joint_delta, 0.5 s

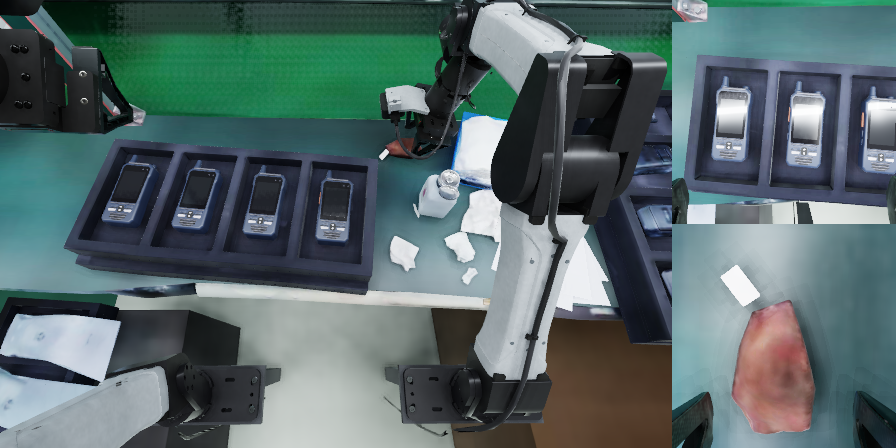R joints 0 136 116 -70 -15 -94, 457 -163 34, -1 27 -96, 100 7 1, 69. L joints 13 77 99 -84 6 12, 275 257 305, 48 1 -88, -1 -100 -2, 98. Camera 47 -3 546, 40 -1 -92, 0 -100 1

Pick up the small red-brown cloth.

R500513464535500499499
